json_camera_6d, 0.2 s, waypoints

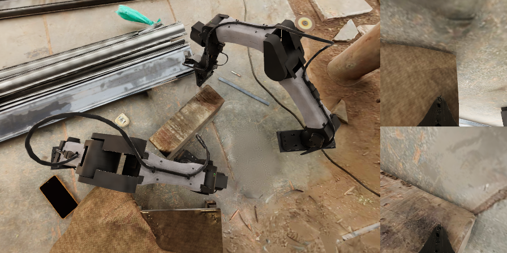R 39 -184 813, -30 68 67, 52 -47 71, 0. L -51 127 719, -34 -11 93, -62 77 -14, 0. Camera 828, 4 -24 -97
{"right": {"position": [0.039, -0.184, 0.813], "rotation": [-0.800, -0.561, 0.215, 0.522, -0.473, 0.709], "gripper": 0.000}, "left": {"position": [-0.051, 0.127, 0.719], "rotation": [0.702, 0.629, 0.334, -0.624, 0.769, -0.137], "gripper": 0.000}}

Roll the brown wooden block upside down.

{"right": {"position": [0.044, -0.173, 0.808], "rotation": [-0.798, -0.534, 0.280, 0.537, -0.419, 0.732], "gripper": 0.000}, "left": {"position": [-0.046, 0.126, 0.736], "rotation": [0.691, 0.620, 0.372, -0.633, 0.767, -0.103], "gripper": 0.000}}
